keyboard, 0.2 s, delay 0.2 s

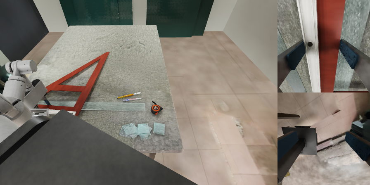R 563 508 112, -1 100 4, 89 3 -46, 94. L -607 713 489, 0 100 -5, 10 5 99, 61. Base. Head 29 48. Camera 764, 0 75 66, 100 0 0

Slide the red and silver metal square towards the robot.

L> s7 x41
